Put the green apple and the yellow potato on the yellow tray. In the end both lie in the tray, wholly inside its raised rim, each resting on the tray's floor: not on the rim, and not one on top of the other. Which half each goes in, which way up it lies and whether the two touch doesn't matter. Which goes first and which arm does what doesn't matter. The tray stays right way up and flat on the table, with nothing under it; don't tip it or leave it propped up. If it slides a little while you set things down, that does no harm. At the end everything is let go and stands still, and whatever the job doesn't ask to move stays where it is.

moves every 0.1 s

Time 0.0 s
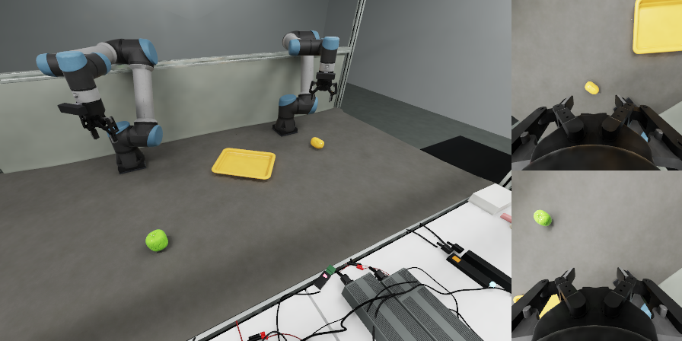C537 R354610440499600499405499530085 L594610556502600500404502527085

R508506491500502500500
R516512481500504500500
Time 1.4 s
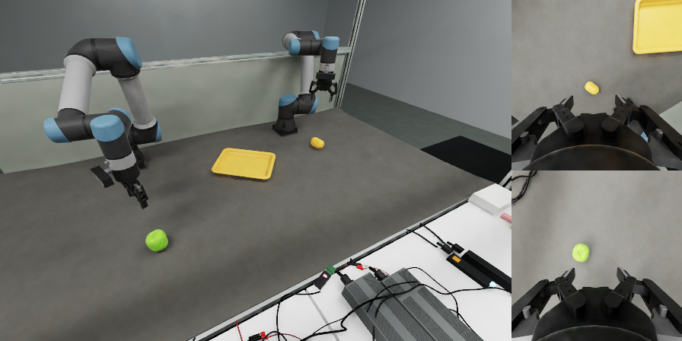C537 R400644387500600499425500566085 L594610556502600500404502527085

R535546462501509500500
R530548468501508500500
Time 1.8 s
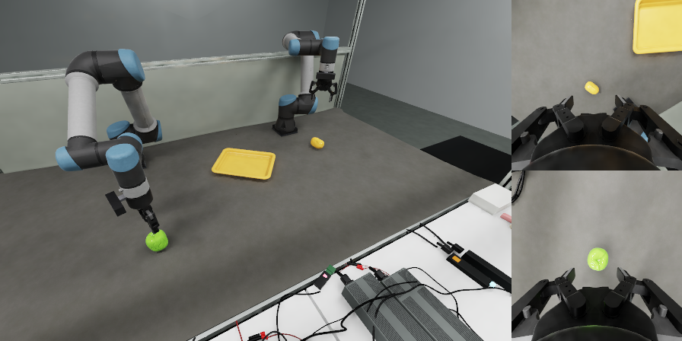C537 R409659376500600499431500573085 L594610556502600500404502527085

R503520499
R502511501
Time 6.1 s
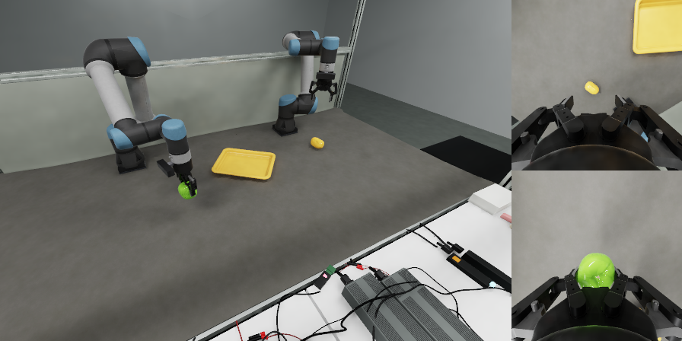C537 R432660428500600501432499574062 L594610556502600500404502527085

R532497566
R532497567
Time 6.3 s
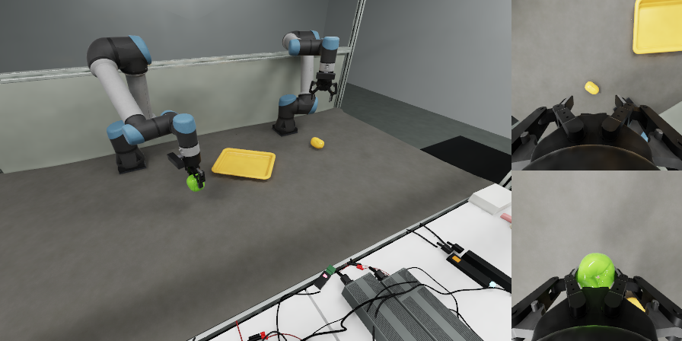C537 R438660440500600501432499574062 L594610556502600500404502527085

R533497567
R533498567
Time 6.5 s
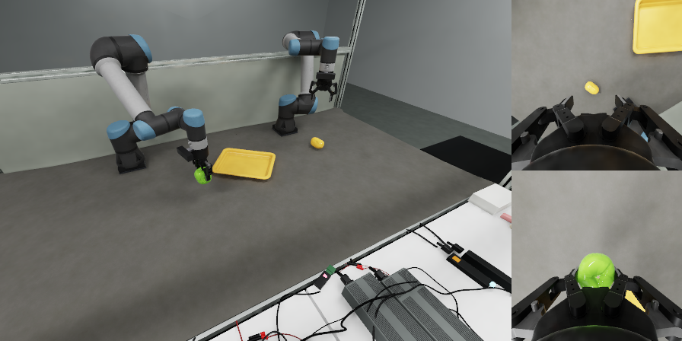C537 R444660453500600501432499574062 L594610556502600500404502527085

R533498566
R532498567
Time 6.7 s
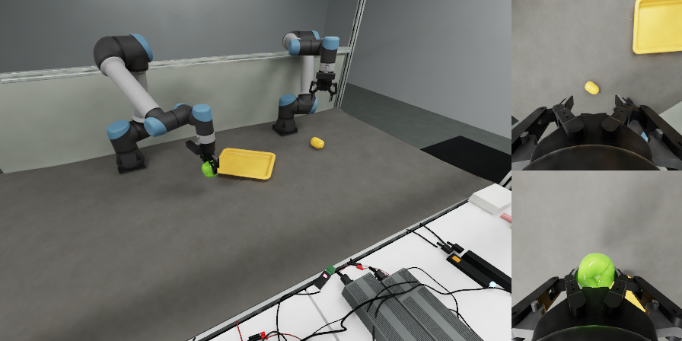C537 R449660465500600501432499574062 L594610556502600500404502527085

R532498567
R533498567
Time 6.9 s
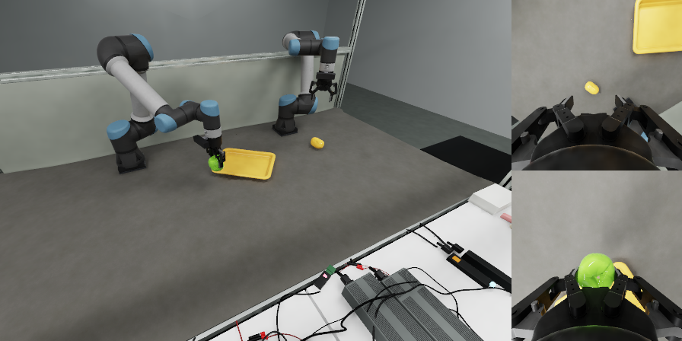C537 R455660477500600501432499574062 L594610556502600500404502527085

R533498566
R534499566
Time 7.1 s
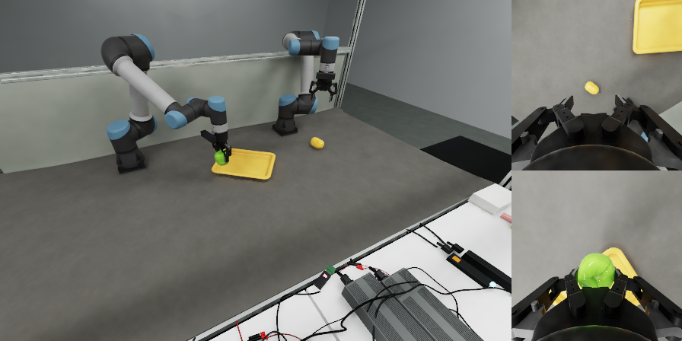C537 R461660490500600501432499574062 L594610556502600500404502527085

R533500566499500500490
R531509560
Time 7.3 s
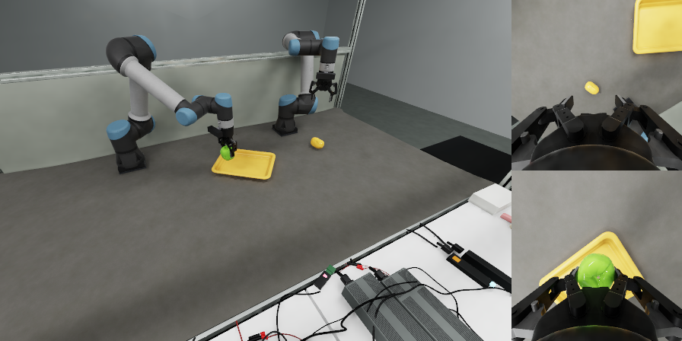C537 R466660502500600500432500573062 L594610556502600500404502527085

R527517553
R518524533
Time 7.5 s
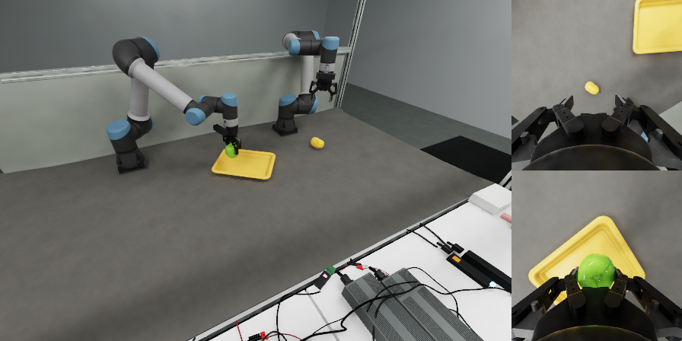C537 R470664511500600500432500573062 L594610556502600500404502527085

R511525518
R505516504
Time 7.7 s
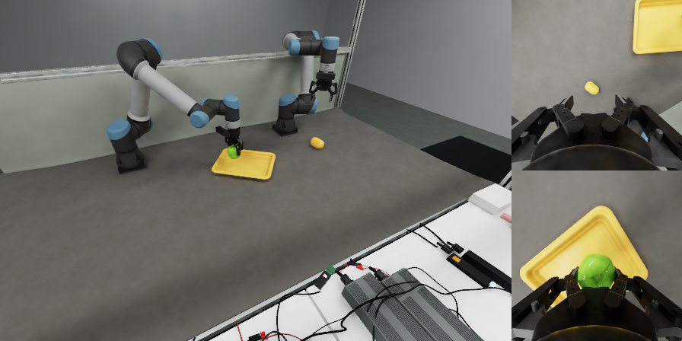C537 R472669514500600500432500574062 L594610556502600500404502527085

R502507501
hold
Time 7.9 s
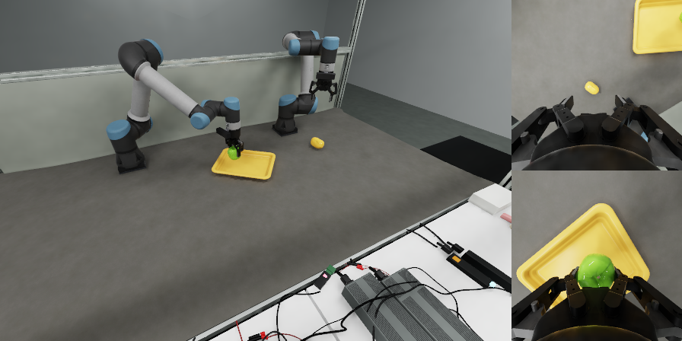C537 R472670514500600500432500574062 L594610556502600500404502527085

hold
R501499499
R501499499
R501499499
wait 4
R501509499
R501520499
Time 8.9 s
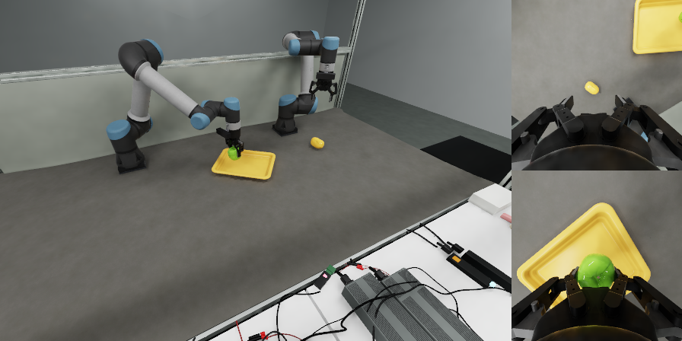C537 R473671514500600500432500574062 L594610556502600500404502527085

R501528500
R500528500
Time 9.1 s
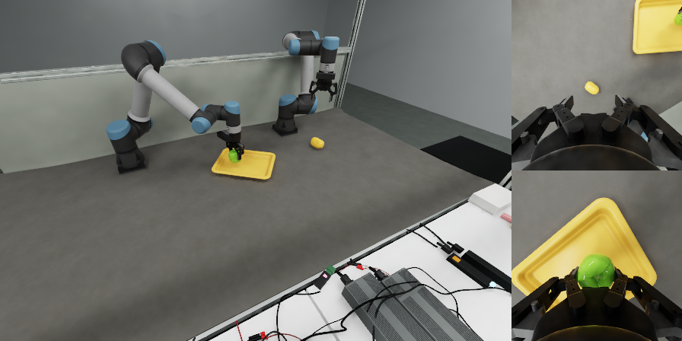C537 R473676514501600500432500574062 L594610556502600500404502527085

R499523500
R499519500
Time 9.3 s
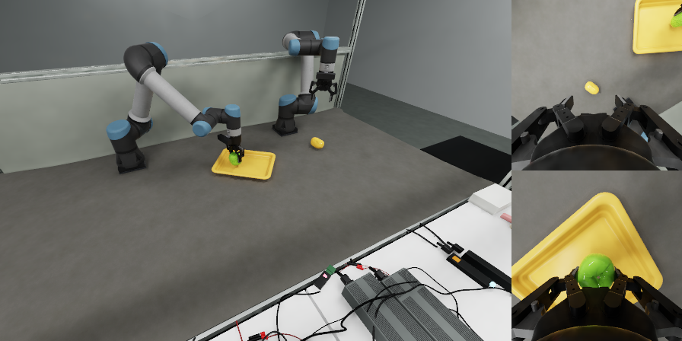C537 R473679514501600500432501574062 L594610556502600500404502527085

R498510501500500501523
R498505501500500501523
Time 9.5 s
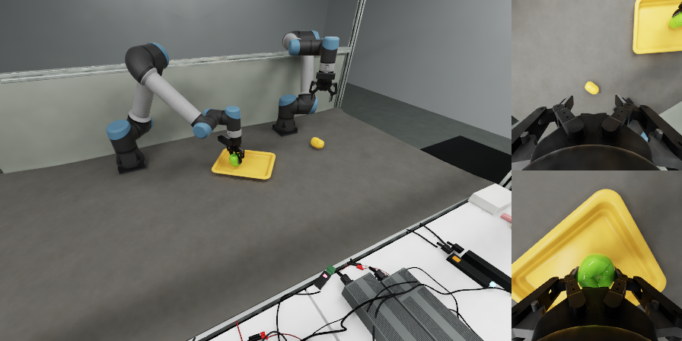C537 R473681514500600500432500574065 L594610556502600500404502527085

R497501501500500501523
R498501500500500501516
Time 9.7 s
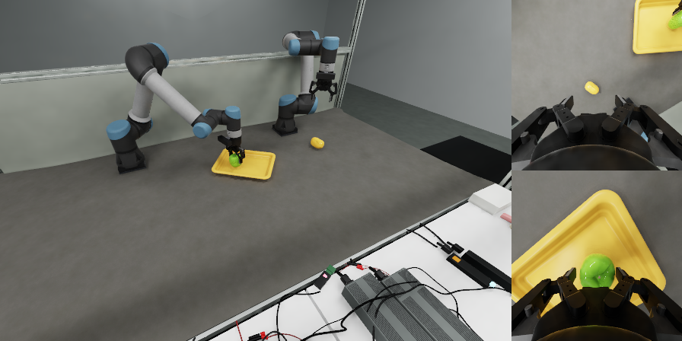C537 R473681514500600500432500574080 L594610556502600500404502527085

R499501500500500501505
hold
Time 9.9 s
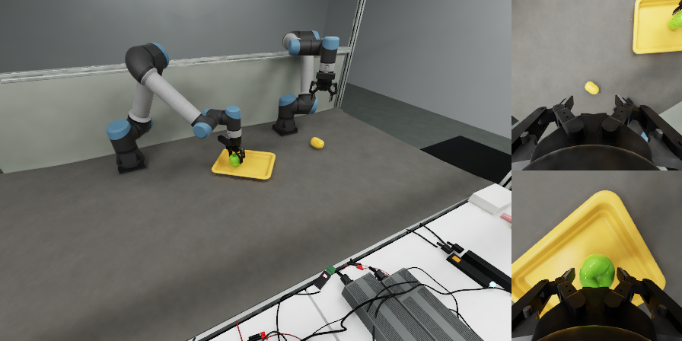C537 R473681513500600500432500574084 L594610556502600500404502527085

hold
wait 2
R499487501 L503512503502494501500
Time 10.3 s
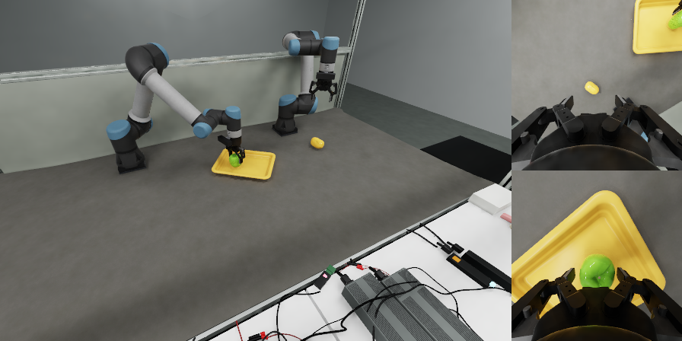C537 R473681513499600500432500574084 L594610556501600500403501526085

R499474501 L506524507504488502500
R500452501 L510543512505480503500
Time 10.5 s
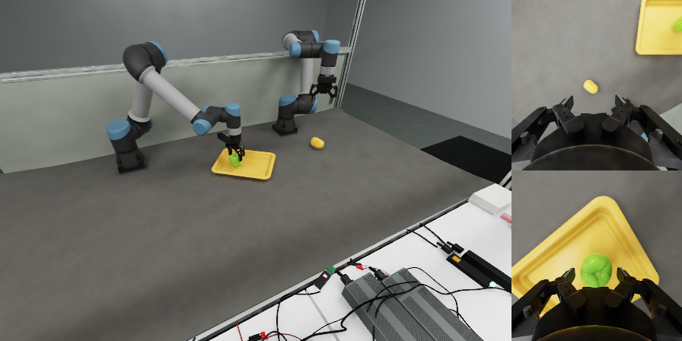C537 R472676514499600500432499574084 L595616558500600503402499517085

R501440500 L513553514505476502500
R494430498 L515563516501472500500
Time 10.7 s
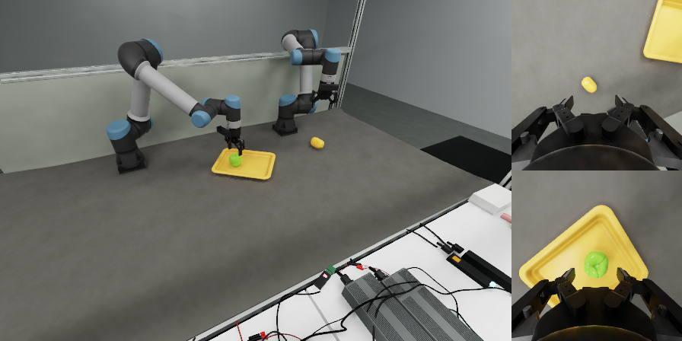C537 R472665514499600500432499574084 L598626560498600505400498502085

R487429496 L516565516498470498500
R466441490 L515567515496469497500
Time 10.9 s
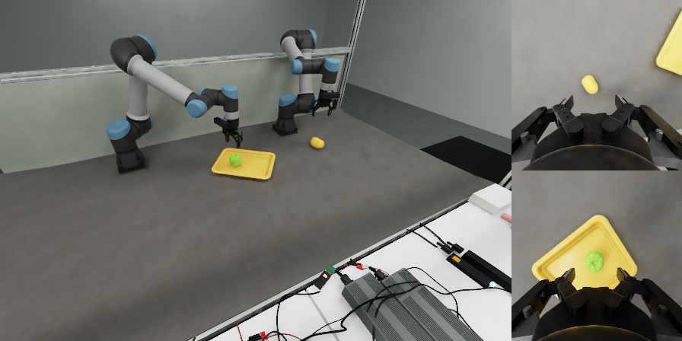C537 R470656513498600500432499574084 L600635563499600504401499488085

R451454485 L515567514496469497500
R436476481 L511563511497472498500
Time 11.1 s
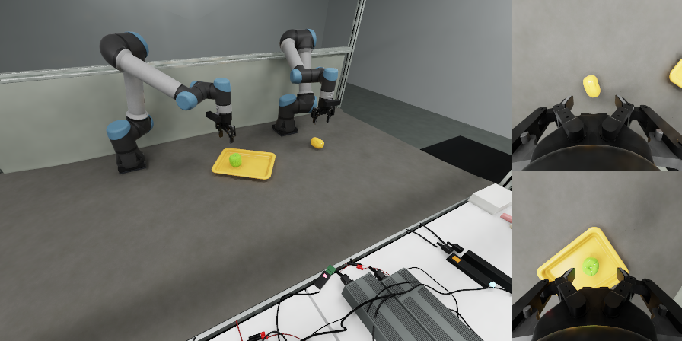C537 R459646510499600500432499574084 L603650566500600501407501464085

R433487481 L509559509498474499500
R434497481 L505545505500481500500
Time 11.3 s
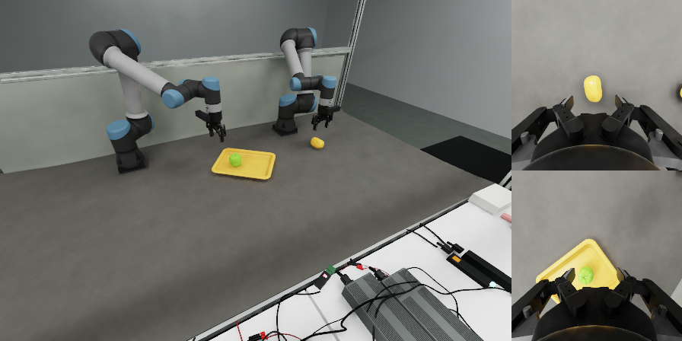C537 R447644507499600500432499574084 L604660567501600500413501450085

R438498482 L504535503500486501500
R453499486 L501517501500494501500
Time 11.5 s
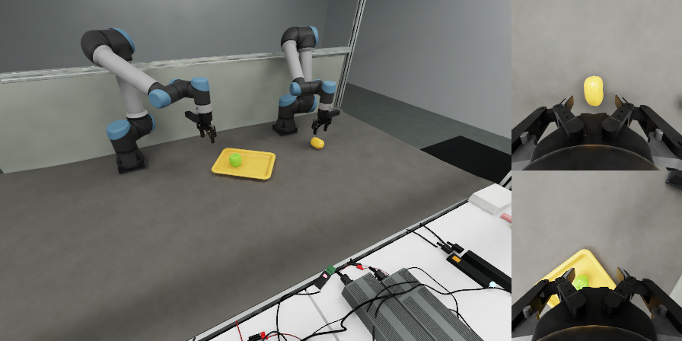C537 R439644504499600500432499573084 L604665568500600500417500445085

R464499490 L501508500500497500500
R482499495
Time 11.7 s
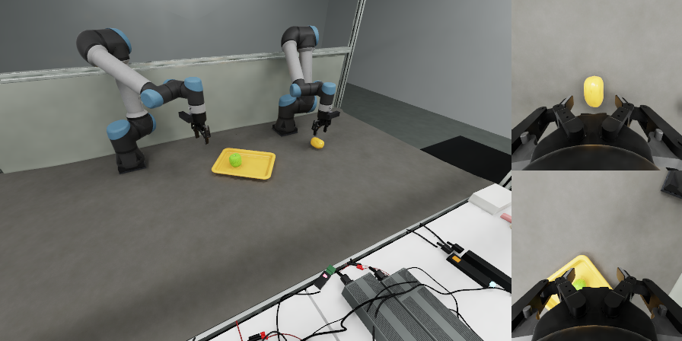C537 R431644502499600500432500574084 L605667568500600500418500443085

R492499497
hold
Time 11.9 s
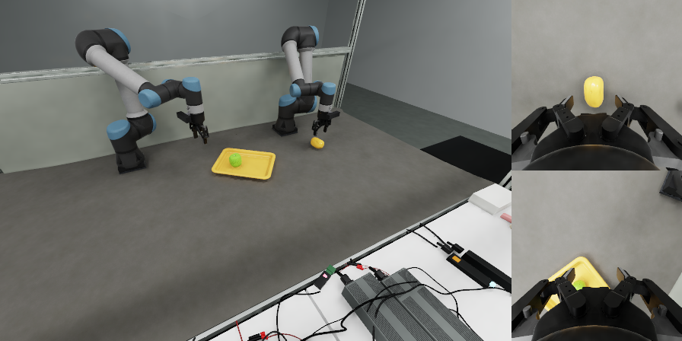C537 R430644502499600500432500574084 L605667568500600501418501443085

hold
L500509501
L500518503
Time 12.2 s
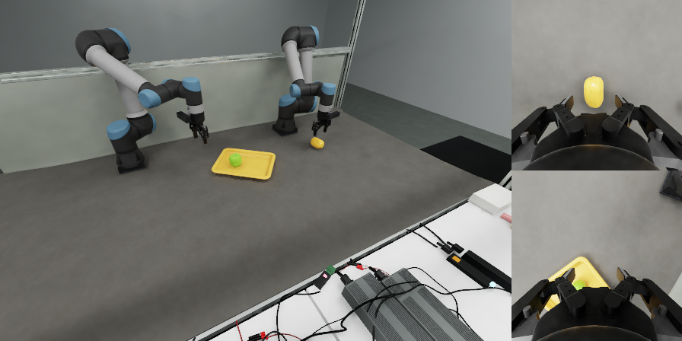C537 R430644502499600500432500574084 L605669568500600500418500443085

L500530504499499500500
L500534504
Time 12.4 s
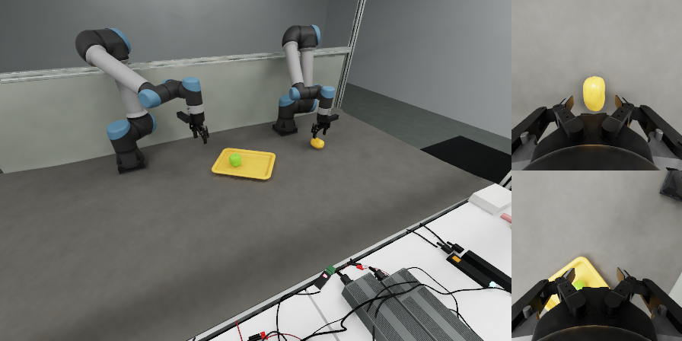C537 R430644502499600500432500574084 L605674569500600500418500442085

L500535503
L500531502
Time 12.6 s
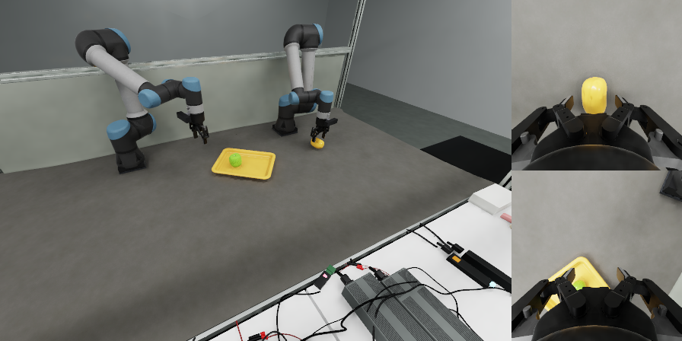C537 R430644502499600500432500574084 L605680569500600499418500442085

L500523500
L500517500
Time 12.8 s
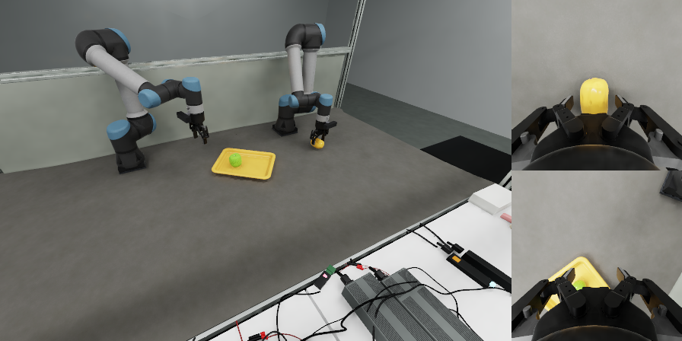C537 R430644502499600500432500574084 L605685569500600499418500442085

L500509500500500501460
L500505501501500501460
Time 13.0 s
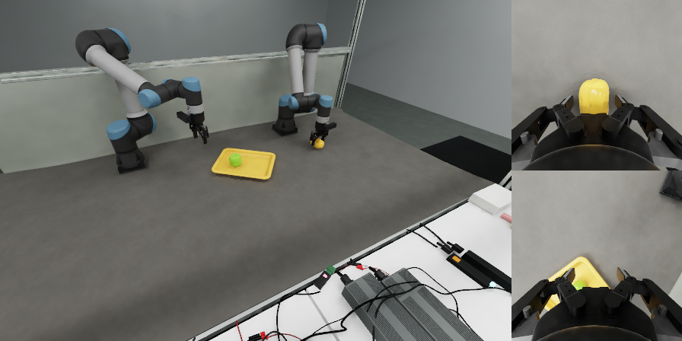C537 R430644502499600500432500574084 L605686569500600500418500442077

L500501500500500500460
L500500499500500500460
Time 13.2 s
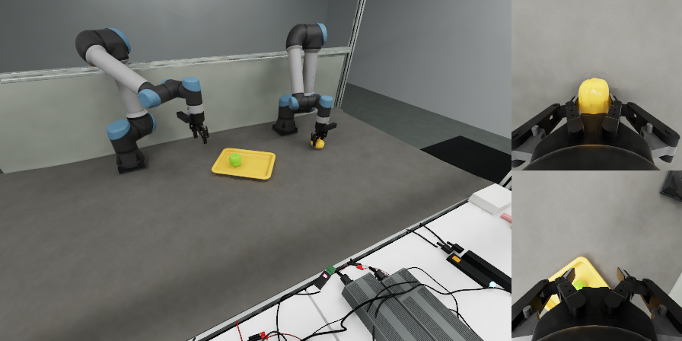C537 R430644502499600500432500574084 L605686569500600500418500442053

L500500499500500500460
L500500499500500500460
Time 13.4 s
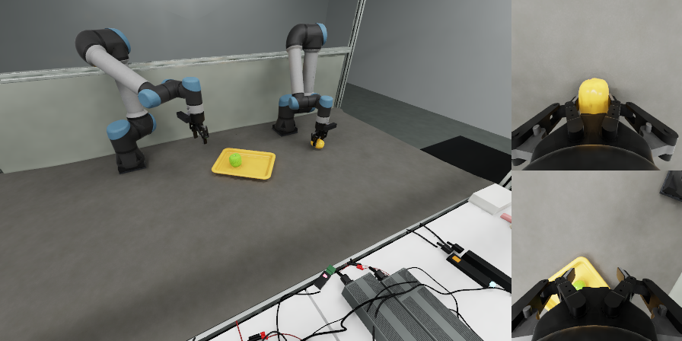C537 R430644502499600500432500574084 L605686569499600500418500442051

L500500500500500499460
L500500500500500500460
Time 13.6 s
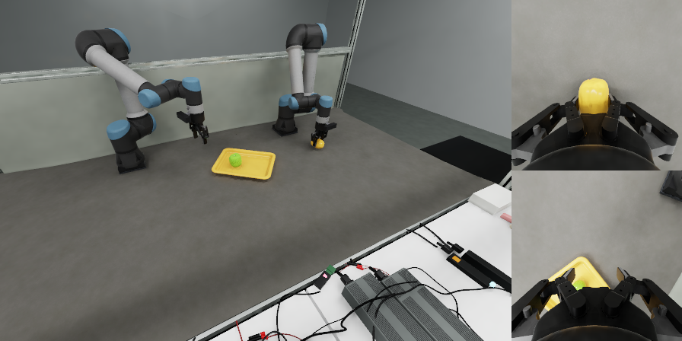C537 R430644502499600500432500574084 L605686569500600500418500442051

hold
hold
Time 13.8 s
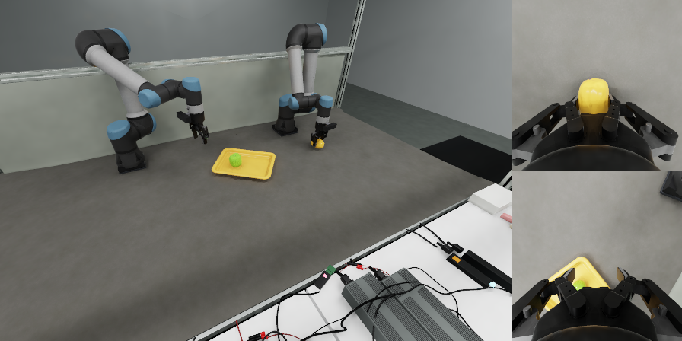C537 R430644502499600500432500574084 L605686569499600500418500442051

hold
hold
L500486500
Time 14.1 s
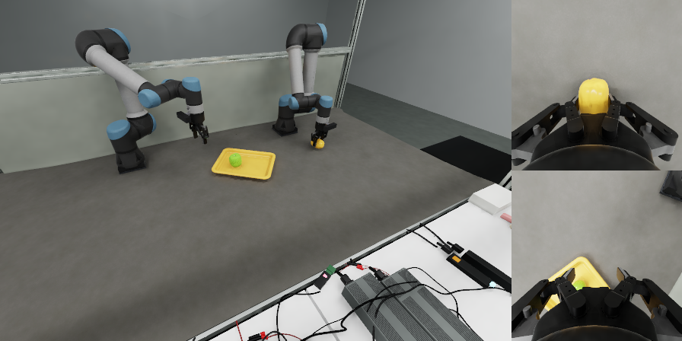C537 R430644502499600500432500574084 L605686569500600500418500442051

L500473500
L494453496
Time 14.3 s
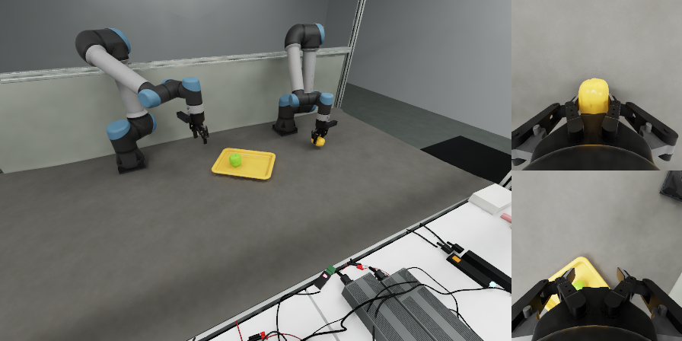C537 R430644502499600500432500574084 L604682569499600500418500442051

L489444492
L470448481499499499490
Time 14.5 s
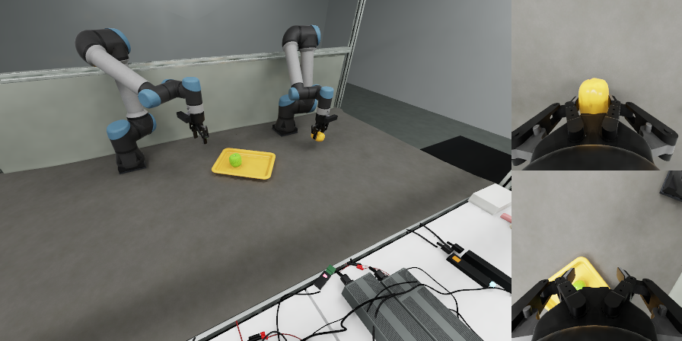C537 R430644502499600500432500574084 L602670568500600501419500442051

L455460473
L441480466499498500490
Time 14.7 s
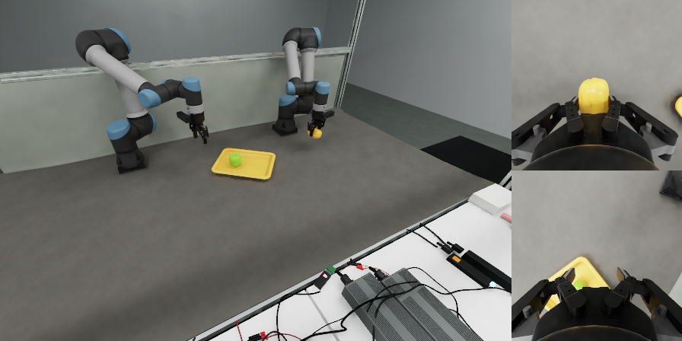C537 R430644502499600500432500574084 L593664563500600500419500441051

L438490465
L436498464500497500490
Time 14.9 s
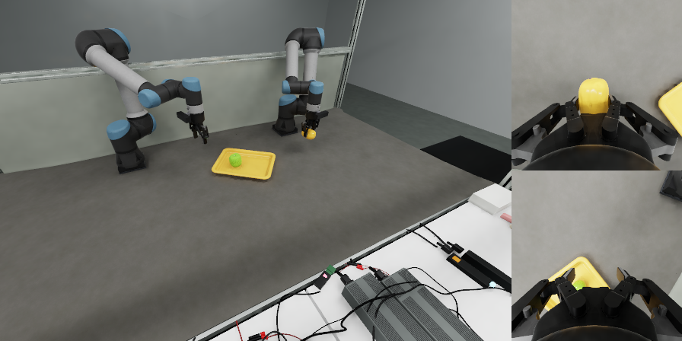C537 R430644502499600500432500574084 L582663557500600500420500440051

L435498463
L436499463500497500490
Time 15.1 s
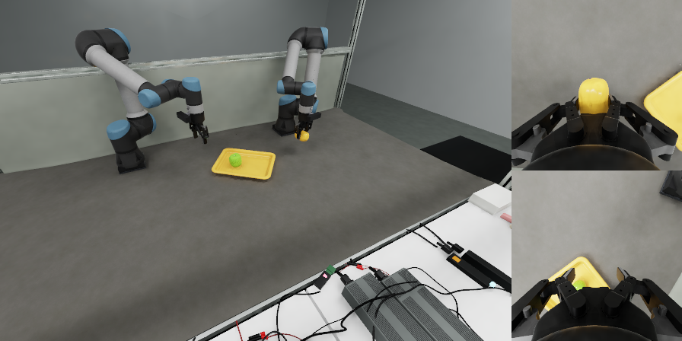C537 R430644502499600500432500574084 L570663550500600500421500439051

L436499463499497500490
L436499463500497500490
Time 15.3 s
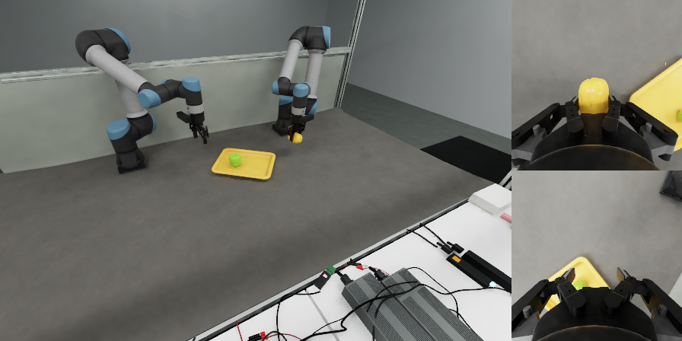C537 R430644502499600500432500574084 L561663545500600500422500438051

L435499463500497500490
L435499464
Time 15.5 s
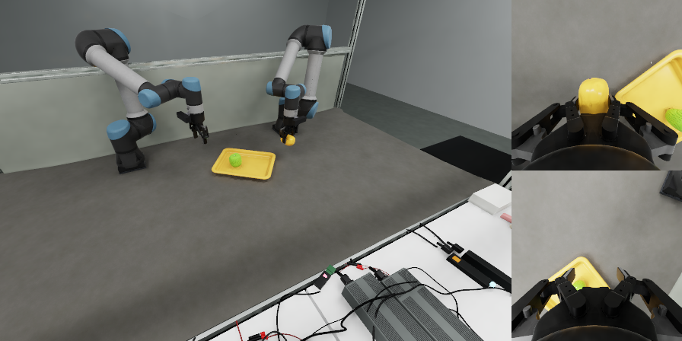C537 R430644502499600500432500574084 L547663537500600500423501436051

L435499464499497500490
L435499463499497500490
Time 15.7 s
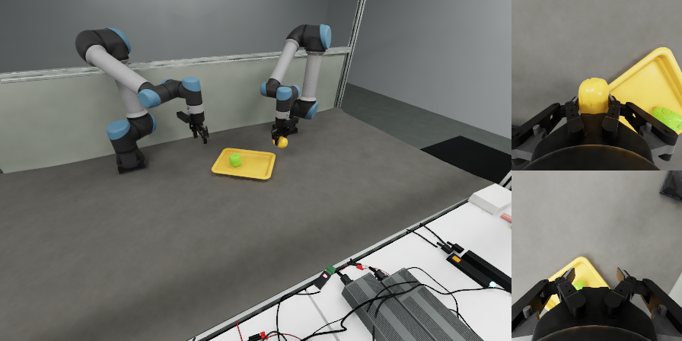C537 R430644502499600500432500574084 L535663530501600500424500435051

L435499463500497500490
L435500464500498500490
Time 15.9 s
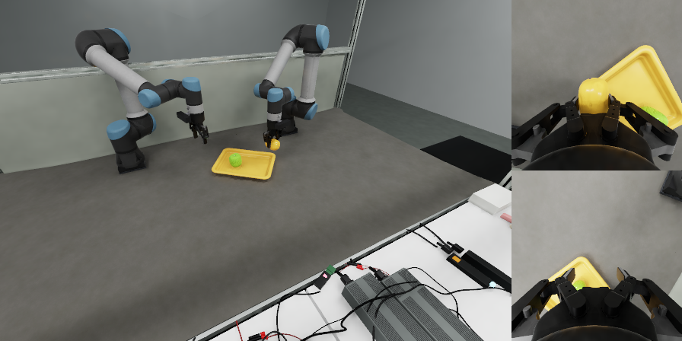C537 R430644502499600500432500574084 L524663524501600500425500434051

L435501464500498500490
L441511468
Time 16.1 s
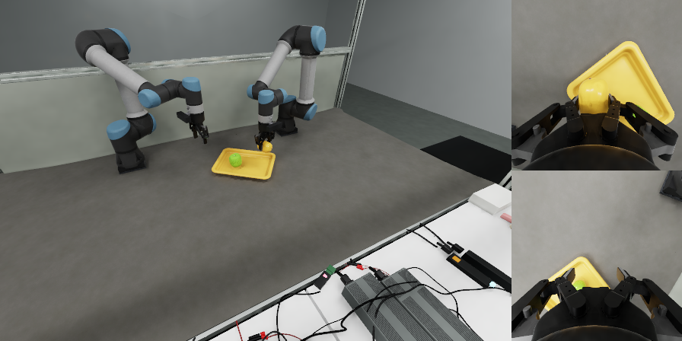C537 R430644502499600500432500574084 L512663517501600500426500433051

L448519471500498500490
L468527482
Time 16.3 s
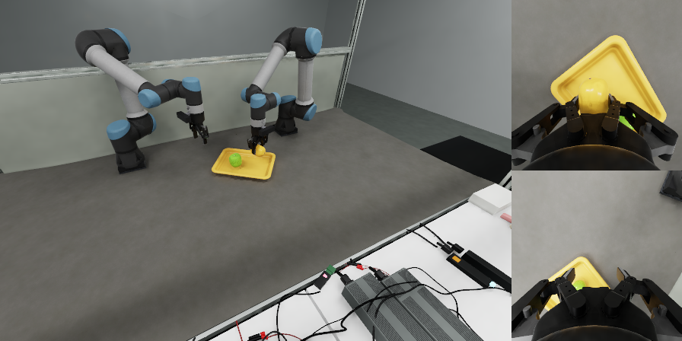C537 R430644502499600500432500574084 L504667513501600500427501432051

L482527489
L495517497
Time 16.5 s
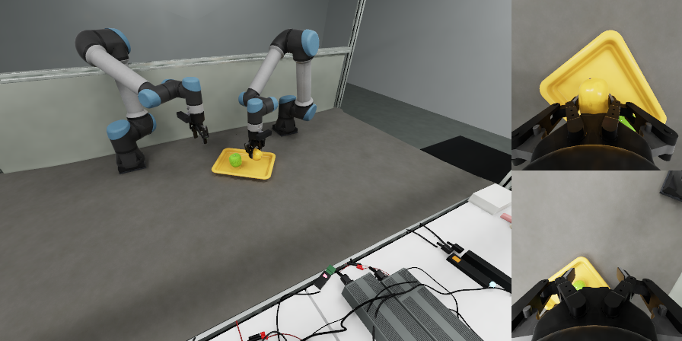C537 R430644502499600500432500574084 L501672511501600500427500432051

L498507499
hold
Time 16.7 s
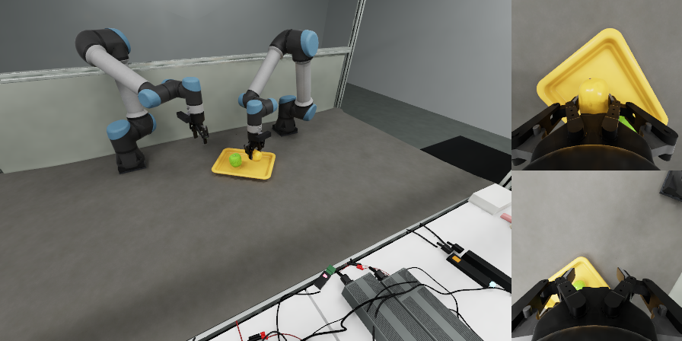C537 R430644502499600500432500574084 L501673511501600500427501432051

hold
L499511500
L499521500
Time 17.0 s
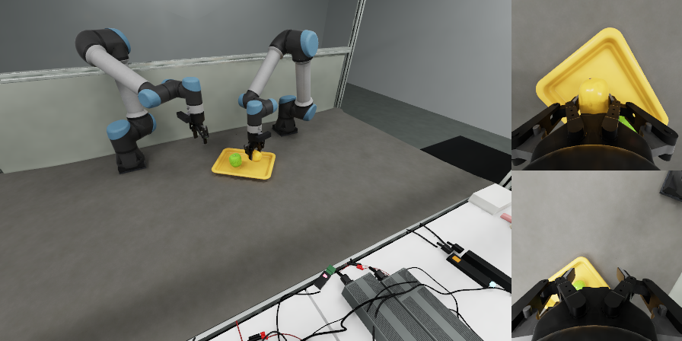C537 R430644502499600500432500574084 L501675511501600500427500432051

L500529500
L500528500
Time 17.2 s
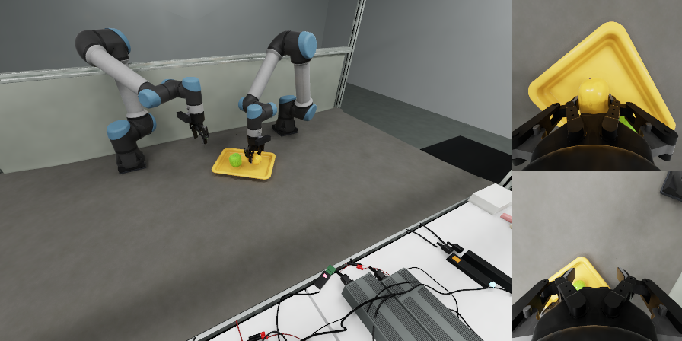C537 R430644502499600500432500574084 L501678511501600500427500432051

L500523500
L500518501500501501490
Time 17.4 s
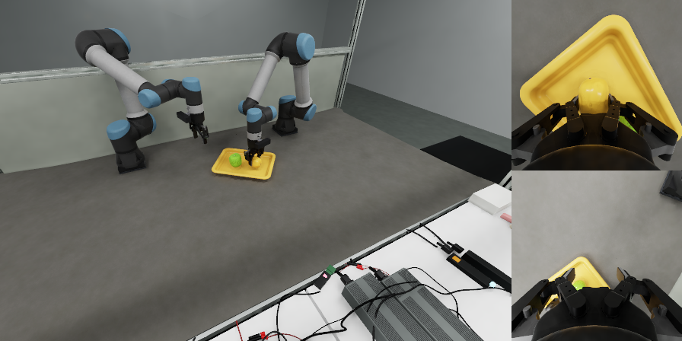C537 R430644502499600500432500574084 L500684511500600500427500432051

L501509501
L501505501
